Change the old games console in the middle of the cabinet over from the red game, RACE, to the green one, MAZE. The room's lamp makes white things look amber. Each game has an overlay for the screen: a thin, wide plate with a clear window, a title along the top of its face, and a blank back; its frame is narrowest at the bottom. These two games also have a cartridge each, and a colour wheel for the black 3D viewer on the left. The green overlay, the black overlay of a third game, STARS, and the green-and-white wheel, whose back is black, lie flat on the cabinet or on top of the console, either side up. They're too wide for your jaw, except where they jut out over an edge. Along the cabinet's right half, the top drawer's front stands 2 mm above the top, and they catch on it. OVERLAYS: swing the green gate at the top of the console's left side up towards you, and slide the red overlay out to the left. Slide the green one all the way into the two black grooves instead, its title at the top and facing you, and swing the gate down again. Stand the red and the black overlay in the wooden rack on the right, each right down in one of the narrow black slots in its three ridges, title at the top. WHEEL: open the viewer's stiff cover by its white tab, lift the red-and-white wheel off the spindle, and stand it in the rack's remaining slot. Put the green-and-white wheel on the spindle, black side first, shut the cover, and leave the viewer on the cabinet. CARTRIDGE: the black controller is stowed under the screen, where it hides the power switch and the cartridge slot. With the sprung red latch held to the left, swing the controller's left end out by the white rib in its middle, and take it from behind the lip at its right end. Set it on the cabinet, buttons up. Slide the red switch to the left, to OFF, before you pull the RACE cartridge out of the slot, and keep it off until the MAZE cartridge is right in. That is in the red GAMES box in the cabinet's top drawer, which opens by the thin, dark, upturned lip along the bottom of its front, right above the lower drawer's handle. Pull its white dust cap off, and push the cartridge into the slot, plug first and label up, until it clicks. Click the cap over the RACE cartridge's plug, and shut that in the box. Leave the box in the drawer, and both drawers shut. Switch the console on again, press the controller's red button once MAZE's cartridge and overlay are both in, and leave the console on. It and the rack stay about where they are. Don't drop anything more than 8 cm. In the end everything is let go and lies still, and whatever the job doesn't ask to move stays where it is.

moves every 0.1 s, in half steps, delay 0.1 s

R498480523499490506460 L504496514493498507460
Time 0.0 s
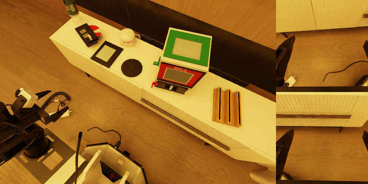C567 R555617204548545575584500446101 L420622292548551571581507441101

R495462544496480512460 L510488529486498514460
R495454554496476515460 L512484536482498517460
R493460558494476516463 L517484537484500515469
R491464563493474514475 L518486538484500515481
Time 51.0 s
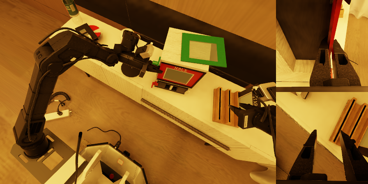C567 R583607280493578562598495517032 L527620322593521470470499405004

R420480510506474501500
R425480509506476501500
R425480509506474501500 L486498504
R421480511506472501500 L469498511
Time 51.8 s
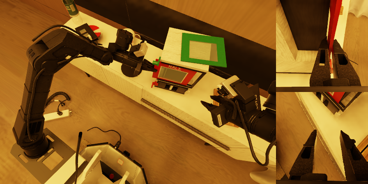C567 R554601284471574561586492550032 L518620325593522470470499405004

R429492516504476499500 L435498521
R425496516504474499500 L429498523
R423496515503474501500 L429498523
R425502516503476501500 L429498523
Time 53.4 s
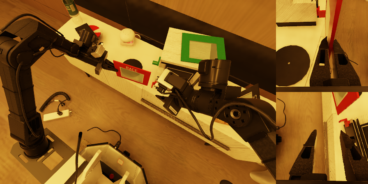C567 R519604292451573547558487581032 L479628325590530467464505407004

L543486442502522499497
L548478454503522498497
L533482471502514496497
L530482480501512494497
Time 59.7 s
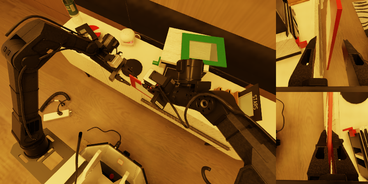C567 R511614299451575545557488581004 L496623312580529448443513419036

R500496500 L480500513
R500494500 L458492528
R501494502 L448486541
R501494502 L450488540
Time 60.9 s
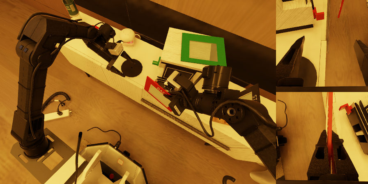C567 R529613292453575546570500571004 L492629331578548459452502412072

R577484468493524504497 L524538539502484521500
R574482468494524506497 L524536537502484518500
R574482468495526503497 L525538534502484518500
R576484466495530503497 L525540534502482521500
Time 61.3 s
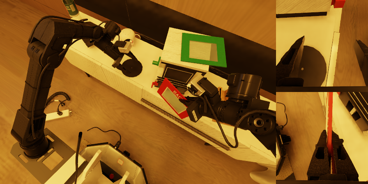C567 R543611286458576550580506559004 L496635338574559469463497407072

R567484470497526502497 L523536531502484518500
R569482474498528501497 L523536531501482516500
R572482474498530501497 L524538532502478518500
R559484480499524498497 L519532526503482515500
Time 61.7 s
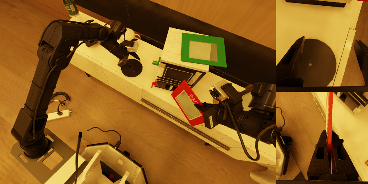C567 R555609281466577554590510542004 L500642345570569480478494403072

R562488485499526496497 L520532523503482515500
R570490490501530497497 L520536530502476518500
R558492490501524497497 L518530519502482513500
R558492497502524496497 L515528516502482511500
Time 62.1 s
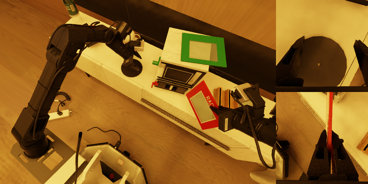C567 R567608278477578559596509525004 L503647350564576491493495400072

R568494505502528496497 L515528523504478514500
R565496505503524493497 L515526519503482512500
R567498511503524493497 L514528514502482511500
R573498516506526494497 L511530517503478512500
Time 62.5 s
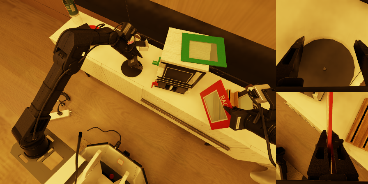C567 R578608279488577562599508509004 L506651355558581503508498400072

R573498516504524492497 L511526517503480512500
R573500519504524492497 L509518506502490506500
R576500524507524493497 L504510499
R577502526508522494497 L499508498
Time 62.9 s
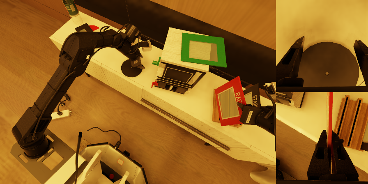C567 R592608283503575566600504492004 L507653357554584509517500401072

R576506524508520494497 L499508498
R570508523507518493497 L499508498
R561506520507516493497 L499508498
R550504517507514496497 L499508498
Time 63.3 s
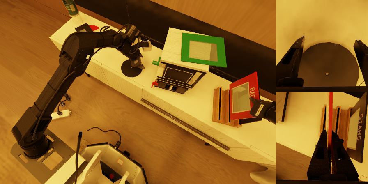C567 R605609287513571569598501480004 L507653357554584509517500401072

R531500511503508498497 L499508498
R519510507 L499508498
R512516504501502497497 L499506498
R512520504502504499497 L499506498
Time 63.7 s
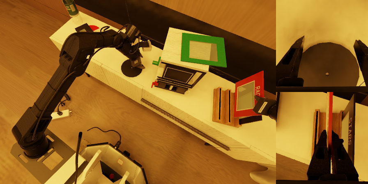C567 R609610289517570570597501476004 L507653357554584509517500401072

R508516502 L499506498
R508514502 L499506498
R510512501501502497497 L499506498
R510512501 L499506498
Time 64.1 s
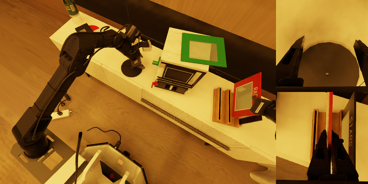C567 R609614289517570570597501475004 L507653357554584509517500401072

R510512501502502499497 L499506498
R507508500 L499506498
R506502498 L499506498
R504496499 L499506498
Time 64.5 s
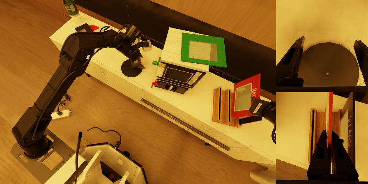C567 R610616289518570569597501474004 L507653357554584509517500401072

R504494499 L499506498
R504494499 L499506498
R504494499 L499506498
R504494499 L499506498
R503494501 L499506498
R503494501 L499504498
R501496502 L499504498
R501496502 L499504498
R501496502 L499504498
R501496502 L499504498
R501496502 L499504498
R501496502
hold
R501496502 L499504498
L499504498
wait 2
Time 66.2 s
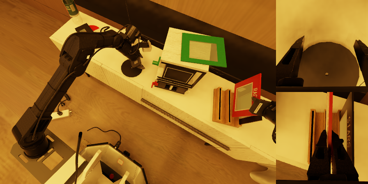C567 R611616290518569570597501474004 L507654357553584509517500401072

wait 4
R501506497
R499512496499502498497
R499510496
R498512494
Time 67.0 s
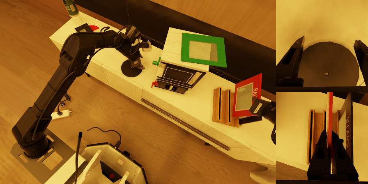C567 R612617289520570569596499473004 L507654357553584509517500401072

R498512494498500501497
R498510497
R497512499
R499516498
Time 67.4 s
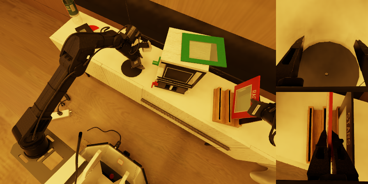C567 R611618288520570569596500473004 L507654357553584509517500401072

R499516498
R491514501
R486512504
R484506505
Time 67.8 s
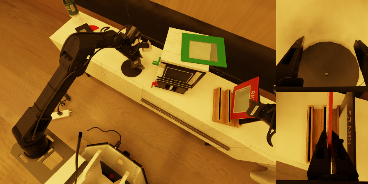C567 R611620288520570568596500472004 L507654357553584509517500401072

R489508502
R497512499
R502514499
R502518499
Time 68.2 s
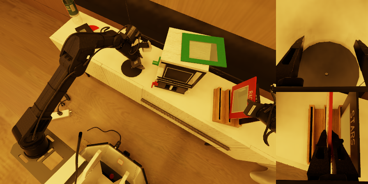C567 R610621289520570569596499473004 L507654357553584509517500401072

R501520497
R501516497
R501510497
R499506498
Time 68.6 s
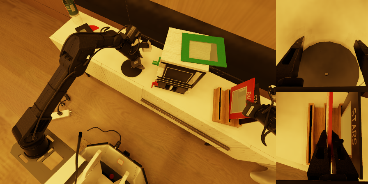C567 R610623289520570569596500473004 L507654357553584509517500401072

R499504498
R499504498
R500504500
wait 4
R495502484500498500497 L502522499
R492500469501496502497 L503544498
R495506484491498504497 L499548498
R498512508483500504497 L494542499
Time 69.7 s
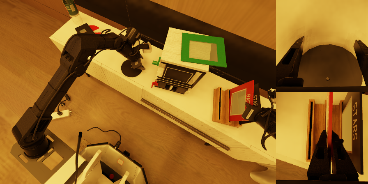C567 R610624286518571568597501474004 L508659357554584509517500401072

R500520522480500506497 L497528502
R501526523478498507497 L497524502
R499530517486498504497 L488526501
R497536509495500503497 L478528500498498504500
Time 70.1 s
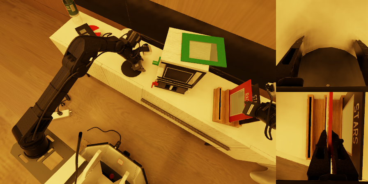C567 R611626289516579560597500474004 L509661357556582510517501401072

R494526502 L468528499497496507500
R496510501 L460530500497494507500
R496502501498498501519 L451530501496494508500
R496502501498498501519 L447530499495494511500
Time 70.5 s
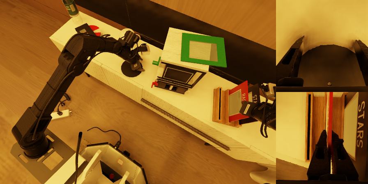C567 R611629289516579559597500474008 L506660358557581512519501402072

R496504501498500501513 L442530500495494511500
R496508498 L442530500497494509500
R491484479 L444530499497494509500
R487460463 L448530498495494511500
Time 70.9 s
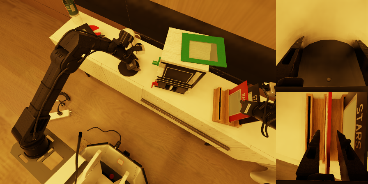C567 R611628289516579560597500474021 L500660359557581514522501402072

R487438456 L450530497495494511500
R487432458504504507500 L447528496497494509500
R480436463507506514500 L441528498495494511500
R481462482510510522519 L438530498494492509500
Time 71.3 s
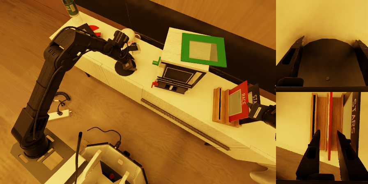C567 R608616283512577562596506474021 L494660359556581515524501403072

R482484502515512526519 L438528498494492509500
R482498509514512529510 L438528498495492511500
R481506508511512531500 L440528496495494511500
R483502511513510530500 L440528496496494508500
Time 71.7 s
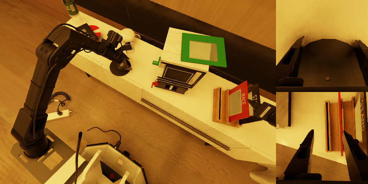C567 R604612285503571571590529467040 L487660360556581517528501404072

R483502511513510530500 L440526496494492509500
R483502511512510533500 L442524495494492509500
R482502512512508533500 L443522494494494509500
R481500515511508531500 L446520495496494508500
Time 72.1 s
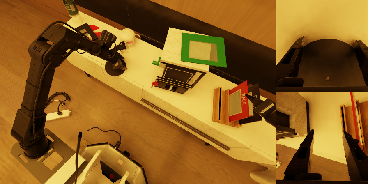C567 R601609288493561579579552467040 L479660361555581519531501405072

R478502517510506534500 L447518496496494508500
R476500518510504534500 L461520495496494508500
R477498520510504534500 L475520495496496508500
R476498521510504534500 L492490496496498508500
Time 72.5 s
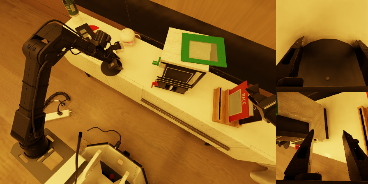C567 R597606292484550585563571470040 L475660361554582520533501406072

R474498522509502532500 L501462497496498508500
R480504513504500521500 L507462500
R479502516504500521500 L512442504
R474496522507500532500 L507430500
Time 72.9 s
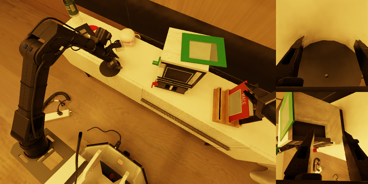C567 R594604296478542588551582474040 L474656360550585517534499406072

R478500517504498521500 L507444500
R479504519503498519500 L494444492
R474498522506500527500 L479450476
R474500522505498523500 L479454476
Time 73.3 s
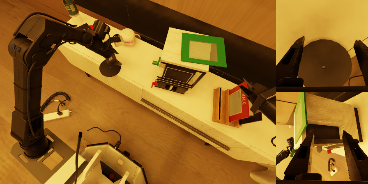C567 R590600300472530591534592480040 L473645357550585518534500406072

R471502522503498522500 L489472491
R471498524503498527500 L495492496
R471498524504498524500 L496504498
R476502521502498518500
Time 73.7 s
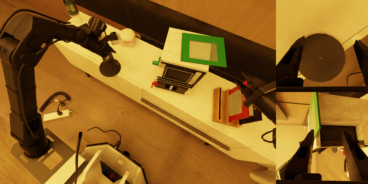C567 R586597305467521592520597484040 L472641356550584519534500406072

R478506517500498514500
R482506512501498512500
R483506511501498512500
R486506512499498513500
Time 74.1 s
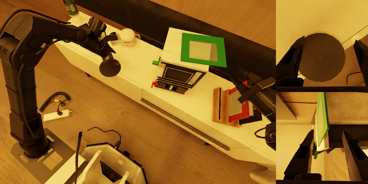C567 R583595307465516592512598487040 L472641356551584519534500406072

R487510509498500511500
R488510508498500508500
R487506509500498507500
R490508507499498506500
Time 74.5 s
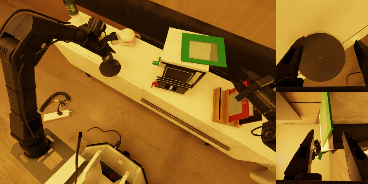C567 R581594309464514592507599488040 L472641356551584519534500406072

R493512504
R497512502
R496510501
R496510501
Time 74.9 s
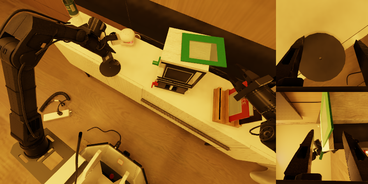C567 R581595309463513592507599488040 L472641356550584519534500406072

R497510502
R497508502
R496510501
R496510501
R497510502
R497508502
R496510501
R496510501
R496510501
R496510501
R497508502
R497508502
R496510501
R496510501
R496510501
R497510502
R497510502
R496510501
R496510501
R496510501
R497508502 L509486485491488501460
R497508502 L519472471482476502460
R496510501 L527456465482474502475
R496510501 L528448467484474501494
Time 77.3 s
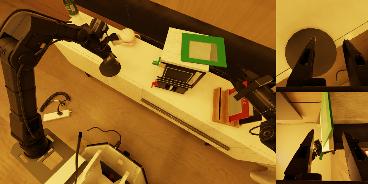C567 R581595309463513592507599488040 L473640352546587516545492411036

R496510501 L525450465484472501500
R497508502 L522452461482472502500
R497508502 L521450460482472502500
R496510501 L523448458484472501500
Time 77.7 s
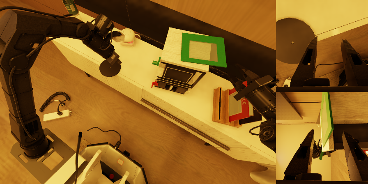C567 R581595309463513592507599488040 L477632344539591512566481427033

R482514527 L521448460486474500500
R468518553495498503500 L518448459487474499500
R465518549496496505500 L516462473492482498500
R471520543496496505500 L515460468489482498500
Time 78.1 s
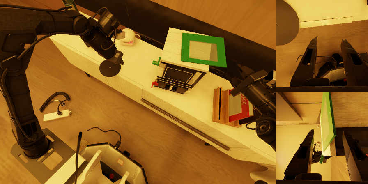C567 R577595315463513592506599488040 L480624336537592510578475442033

R477522544 L515454461486472500500
R481520529497498502461 L518448455486472500500
R487518513497498502461 L520444453486472497500
R495516503497500502476 L518446455485470496500
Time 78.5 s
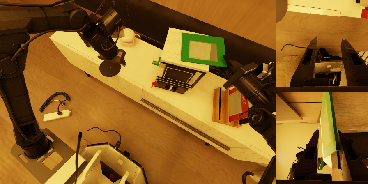C567 R575597321462514591505599487007 L483616328533594506589471464033

R497508502498500501494 L517446453486470497500
R496518501494500502495 L515448454488470496500
R496524501492500503500 L518450455487470494500
R493494500492500503500 L513460462489474495500
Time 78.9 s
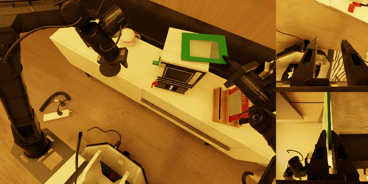C567 R575594321462511592507599491005 L485609320533594504594468487033

R492466498494500502496 L513468470492480496500
R489442498 L510474472491482497500
R492460498 L507480481493488497500
R465462494506494494500 L508482480494486499500
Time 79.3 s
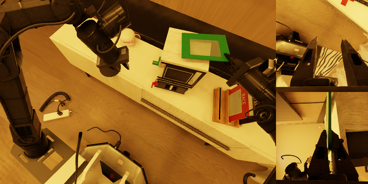C567 R575589321463515592505599486004 L487602313534594503594466504033

R439460488509488489500 L511480476492480498500
R422460484511486491497 L513476472492482496500
R421462483512486490497 L510474475492480496500
R420464481513486487497 L508474473491478497500
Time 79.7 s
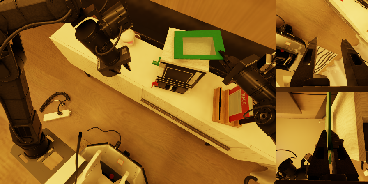C567 R563585318457513589515599493004 L489599309535594503592466521033

R420466481511486488497 L511476473492480496500
R418470478512486485497 L511478473492480496500
R417476473512486485497 L510478472491480494500
R418478470512484485497 L510478475491480494500
